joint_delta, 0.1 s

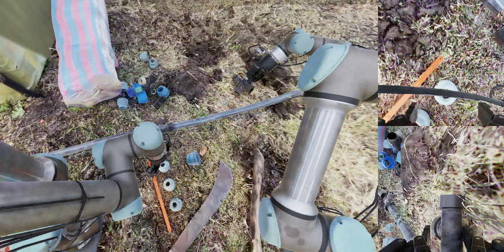R joints 77 -34 65 -82 -56 -236, 675 -267 70, -38 66 -64, 33 -56 -76, 51. L joints 21 -82 144 -151 -90 -314, 244 127 82, 0 0 -100, 91 -42 0, 88. Camera 53 3 872, 42 2 -91, 3 -100 0

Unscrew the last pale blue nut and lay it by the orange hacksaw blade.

R490512472523493491501
